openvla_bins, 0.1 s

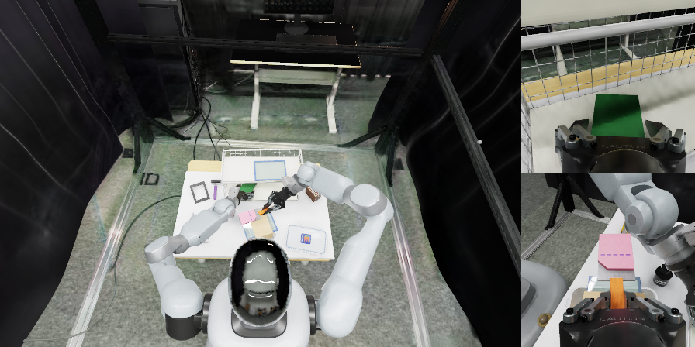R 13 180 1366, -65 61 46, -35 -77 53, 18. L -72 79 1619, 33 -29 90, 91 34 -22, 83. Camera 1406, 1 -57 -82

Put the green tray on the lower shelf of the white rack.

128 128 128 128 128 128 8 127 128 127 128 128 128 209
